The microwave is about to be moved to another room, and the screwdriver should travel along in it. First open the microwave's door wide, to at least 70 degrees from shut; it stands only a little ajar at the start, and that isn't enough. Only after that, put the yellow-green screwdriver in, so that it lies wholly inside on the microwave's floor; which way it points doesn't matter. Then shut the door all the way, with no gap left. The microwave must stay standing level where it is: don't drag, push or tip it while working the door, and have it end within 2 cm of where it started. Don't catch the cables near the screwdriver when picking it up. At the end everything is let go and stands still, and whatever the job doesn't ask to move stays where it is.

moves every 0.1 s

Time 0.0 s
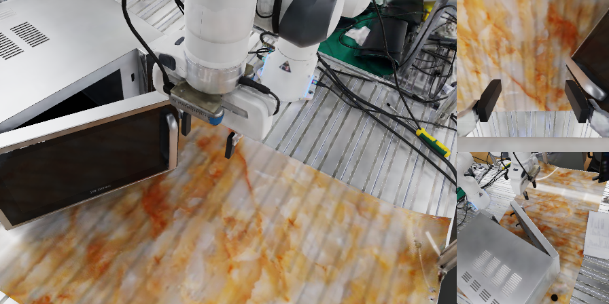C552 R507634359502600500413502550080e561530457

R494489504500500500460
R489477508500500500460
R476462518500500500460
R465448527500500501460
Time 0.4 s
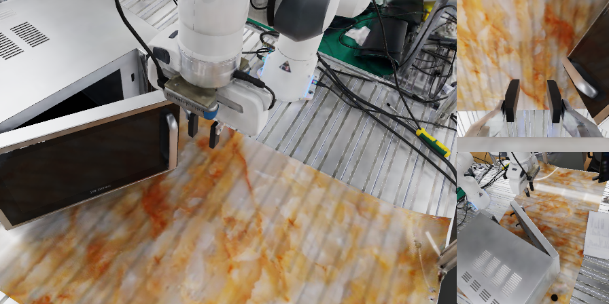C552 R504630360503600500414502550024e561530458

R459453534499499501467
R458464537498499502485
R460478538499499502500
R472488530
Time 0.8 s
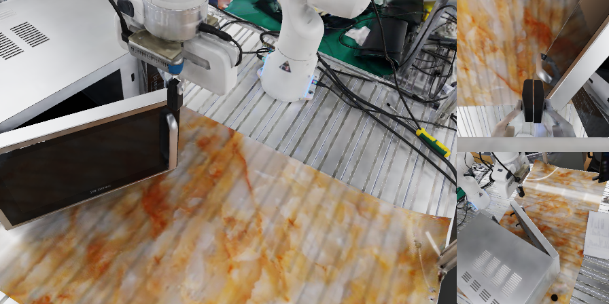C552 R492621368502600497414503551000e562530463

R474493529500498502500
R473494529500498502500
R467494532499498503500
R472494528499499503500
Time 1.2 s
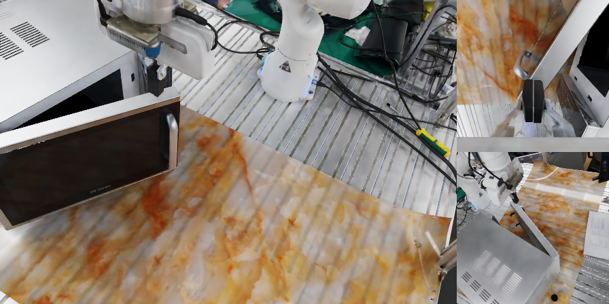C552 R482621376501600497414502551000e561530464

R472501527498499503500
R472509526498499504500
R472514525498498504500
R481527518498498503500
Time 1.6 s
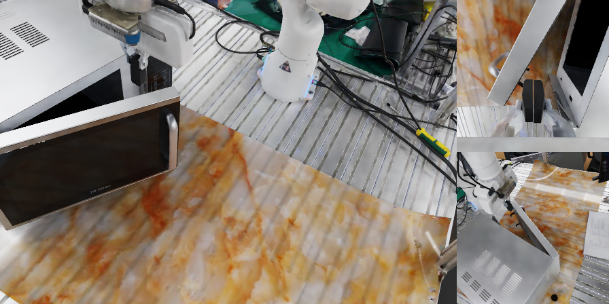C552 R474624383499600495414501551000e560530465

R490537508498499503500
R497537501499499502500
R507528486499499502500
R514517472498499502500
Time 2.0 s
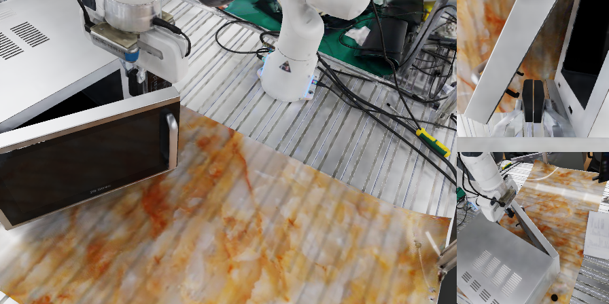C552 R473634384497600495413500550000e558530463

R513506473498499502500
R517501467496500502500
R518498463495501502500
R520498457495502502500
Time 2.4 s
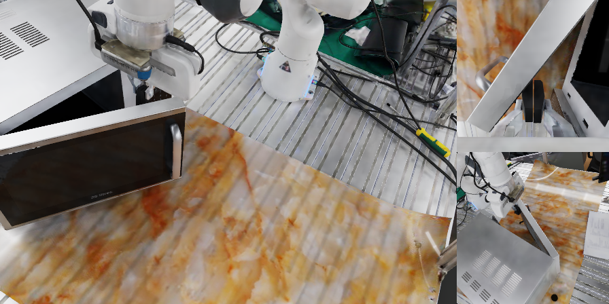C552 R477635376495600493412499548000e558530461

R516499465496503501500
R515500461495503501500
R511499457495503501500
R511498451494503501500
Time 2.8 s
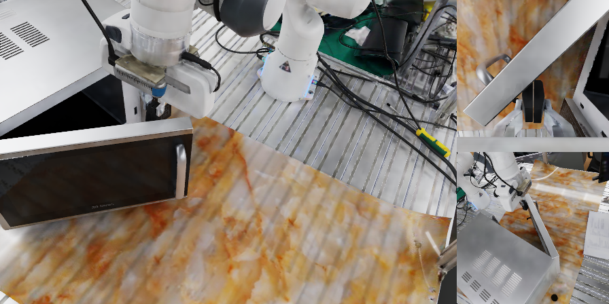C552 R483635365492599489412498548000e558531458

R509498457495503500500
R507499454495502500500
R505499451494502501500
R504498446494503501500
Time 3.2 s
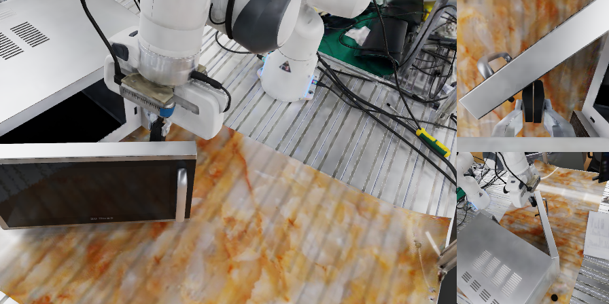C552 R485635355490599486412498547000e557531454

R503498454495503500500
R500498452495503500500
R497498450494503501500
R496498445494503501500
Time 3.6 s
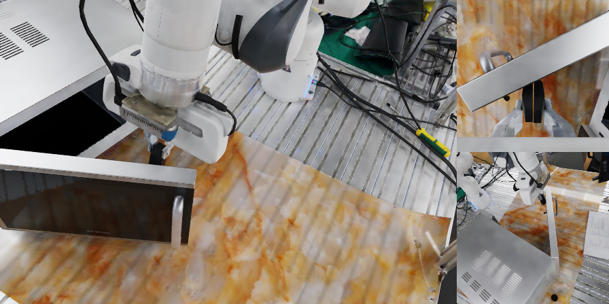C552 R486635343488598482412498548000e554533447

R497499454495503501500
R494499452495502501500
R491499450495502501500
R488498446494502501500
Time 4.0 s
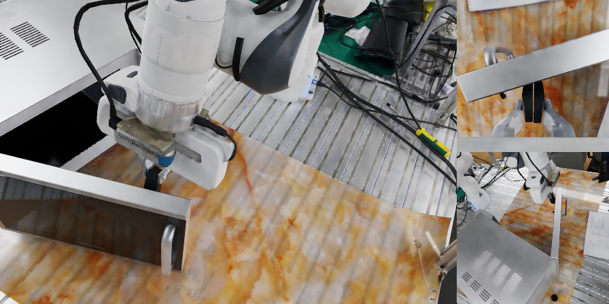C552 R485635330486597478412499548000e551537440

R489498454495503501500
R488498455495503501500
R488498459495502501500
R488497462496502501500
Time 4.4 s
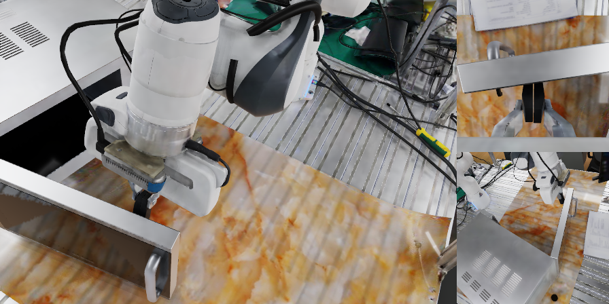C552 R483635319485596475412499548000e548540433

R489497466496502500500
R490497470496502500500
R493497476497503500500
R494497480497503500500
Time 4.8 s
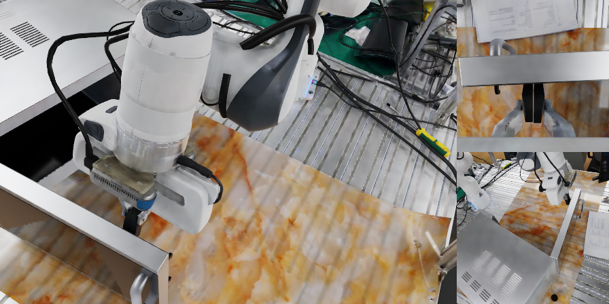C552 R480635313484595473412499548000e546543429

R495497482497503500500
R495497483497502500500
R495496482497502500500
R494497482497502500500
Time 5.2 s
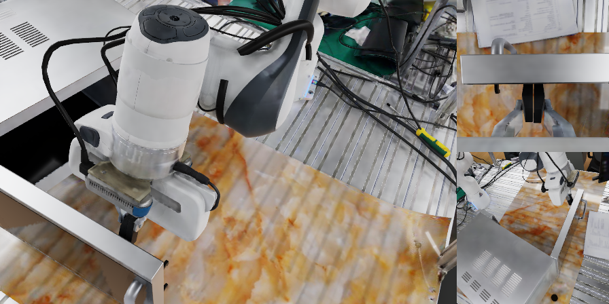C552 R479635310483595472412499548000e545545427

R495497483497502500500
R496497485498502499500
R497497488
R498497490
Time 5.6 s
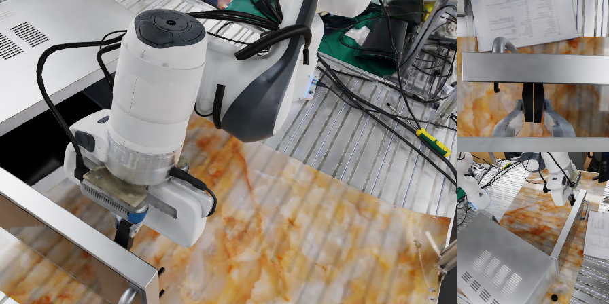C552 R478635308483594471412499548000e545546425

R499497492
R500497493
R500497494
R501498496
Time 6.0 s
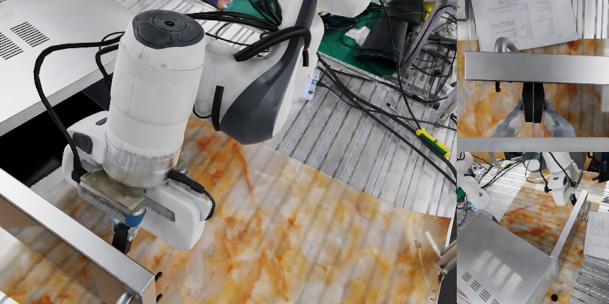C552 R478635307483594470413499549000e544546425

R501499498
hold
hold
hold
hold
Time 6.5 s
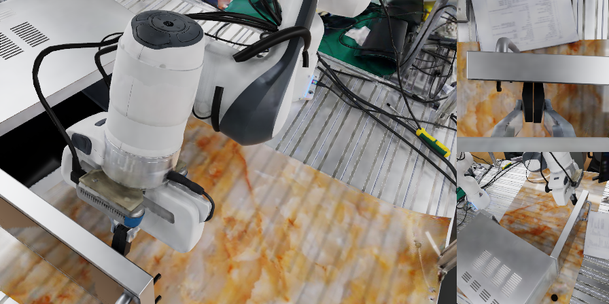C552 R478634306483594470413500549000e544546424

hold
hold
hold
hold
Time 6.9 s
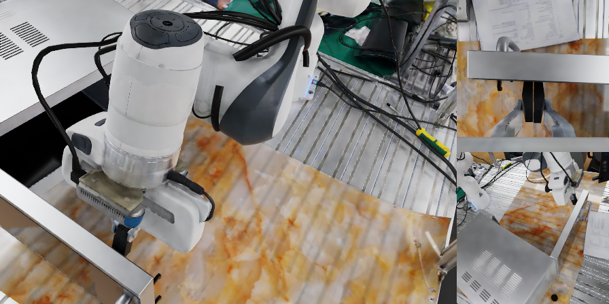C552 R478634306484594471413500550000e544546424

R510501509502496501540
R519502518503493501540
R529503528505489501540
R537503539506485501523
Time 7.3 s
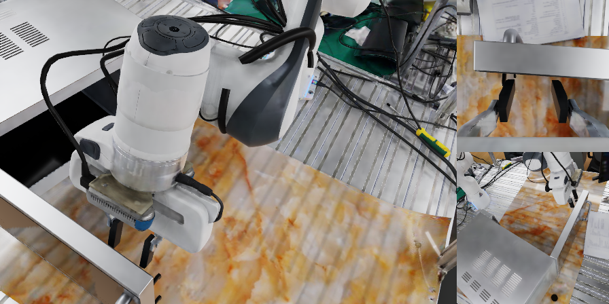C552 R481636307485595472412500547045e545546425

R540500547507483502509
R542497552507483502500
R543496554507483502500
R543497555508482502500
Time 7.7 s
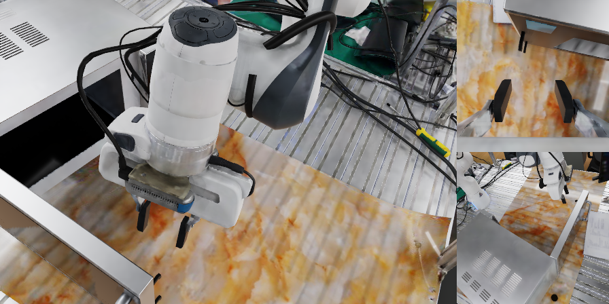C552 R493638316490597476405498533054e549541432

R533497545506486503500
R532498545506486503500
R532500545506485503500
R535501549507483503500
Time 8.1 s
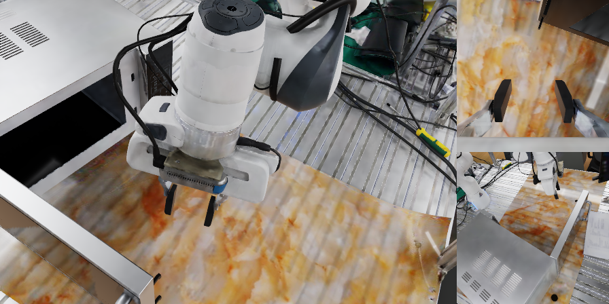C552 R502638325493598481402497521054e553537438

R528499542505486504500
R530498543505486504500
R531498545506485504500
R535499549507483504500
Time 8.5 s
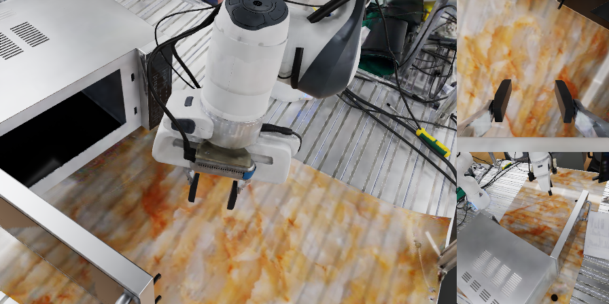C552 R512639333495599485401497510054e557534444

R527499543505485504500
R528499544505485504500
R528499546505484504500
R532500549506483504500
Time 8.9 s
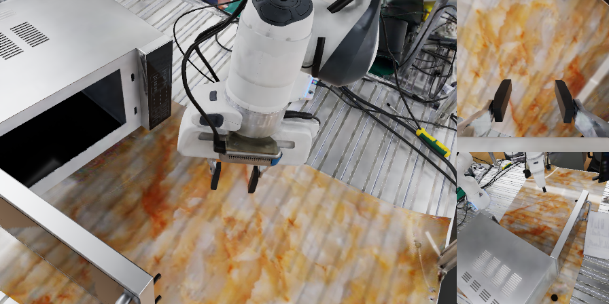C552 R521640341497599490400497498054e561532450

R526499542505486505500
R527498543505485505500
R528499545505484505500
R531500548505483504500
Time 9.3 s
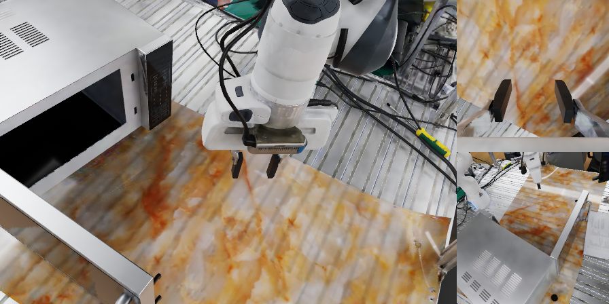C552 R530641349498600495401497486054e565530456

R524499542504486504500
R525499542504486505500
R527500543505485505500
R531502546506484505500
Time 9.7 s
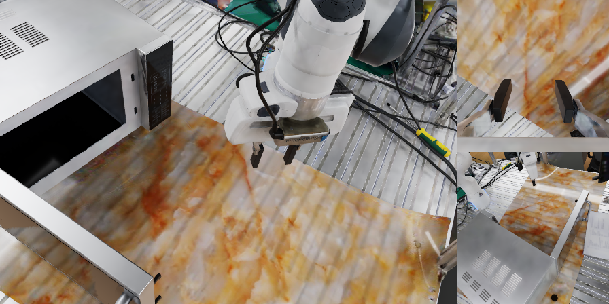C552 R539642357498600500403498475054e568530463

R523501539504486505500
R524501539504486505500
R525501541504486506500
R529503544505485506500
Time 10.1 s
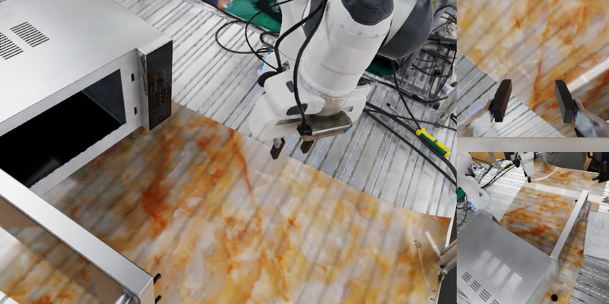C552 R549643365497600506406499465054e571529468

R522502537504487506500
R522502537504487506500
R523502538504487506500
R527504540505486506500
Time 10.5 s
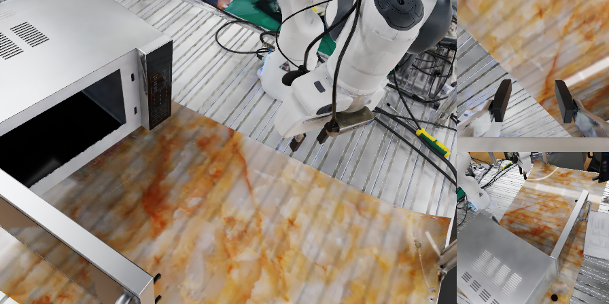C552 R559644372494599511410500456054e573530473

R520503534503488506500
R521503533503489506500
R523504534504490506500
R528505536505489507500
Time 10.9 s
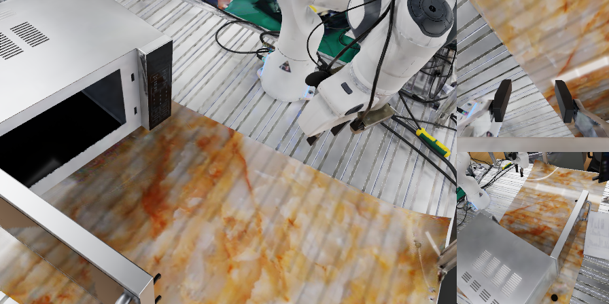C552 R568646379490598516415500447054e575530476

R521504530503492506500
R523505529502493506500
R525506530503493506500
R530507532504493507500
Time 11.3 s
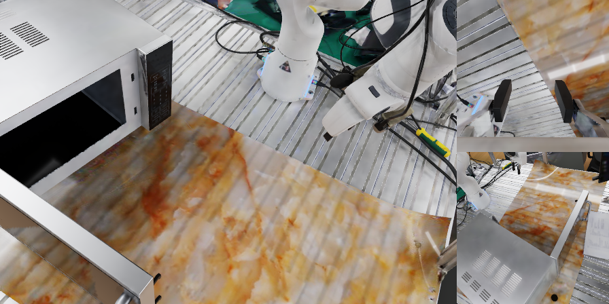C552 R578648385485597521420500440054e576530477

R523506528503495506500
R525507526503495506500
R527509525503495505500
R532511526505495506500
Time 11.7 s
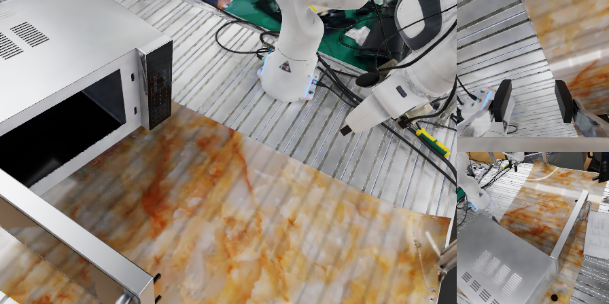C552 R587649390479595524423499436054e577530478

R525510522504496505500
R527512520505496505500
R530513517506496505500
R536514517507496506500
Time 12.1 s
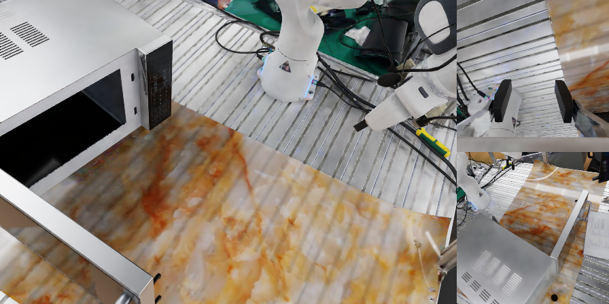C552 R598651397472592527427498432054e578530476

R530512513506497505500
R532512513506497505500
R532513513506497506500
R535513515507497507500
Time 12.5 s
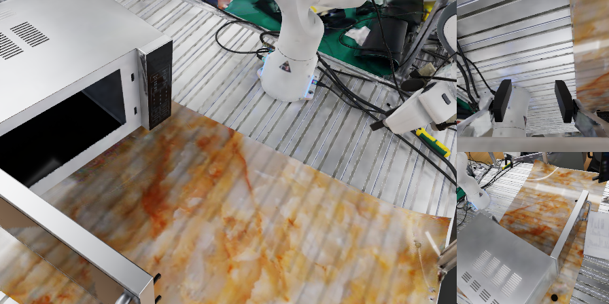C552 R609654402468589531429499429054e579530468

R527511511505497506500
R528512510505496507500
R528513509505496508500
R532514510506495509500
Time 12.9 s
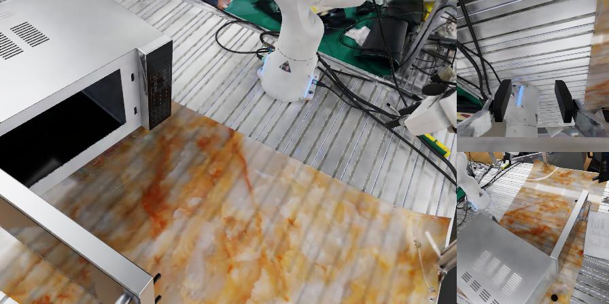C552 R620657407463586536431501428054e581531458

R525513507505496508500
R527515506505497508500
R529517506505497508500
R533518507505498508500
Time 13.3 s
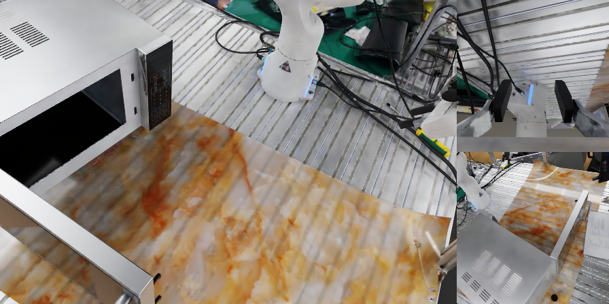C552 R629659410458582540432501427054e583534447

R526516505504498507500
R528518504504499507500
R530519503505500508500
R535521503505500509500
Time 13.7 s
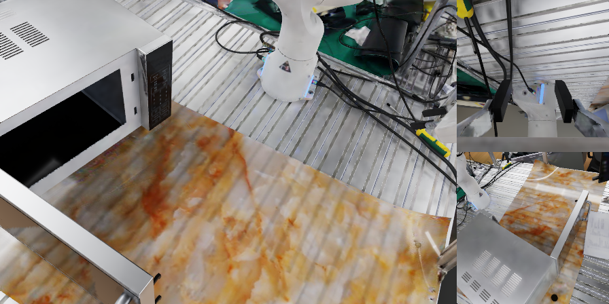C552 R639663413455577546431503428054e587540434

R527518501504500507500
R529521500504501507500
R530523500504503508500
R534524500504504509500
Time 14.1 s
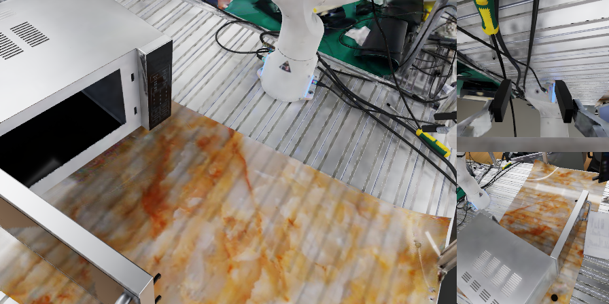C552 R650667416453571552429504430054e594549423

R527521499502502507500
R528522499503503507500
R525520499502503507500
R524518498502504506500
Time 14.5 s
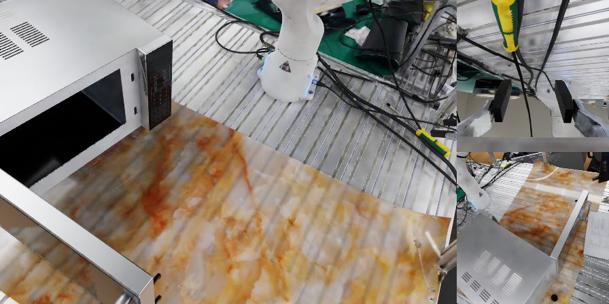C552 R660672417452565558425503434054e601559415

R522517499502503505500
R518514499501503505500
R515511500501503504500
R512509501501502504500
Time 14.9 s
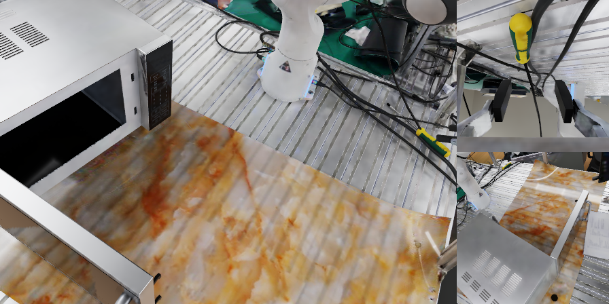C552 R666676417451562562422502437054e606568411

R510507501501502503500
R509506502501502503500
R508506502501502503500
R508506503500502503500
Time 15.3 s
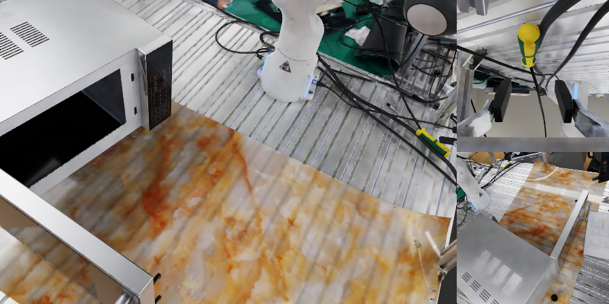C552 R669678417451560564421502439054e608572410

R507505503500502503500
R505504502
R502503502
R500502501
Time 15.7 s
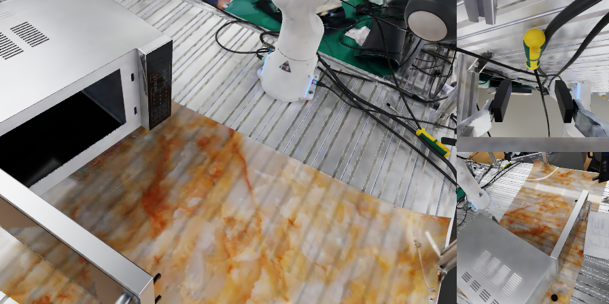C552 R671679417452559565420501439054e610574410

R499501502
R498501502
R498501502
R498501502
R498501502
R498501502
R499501502
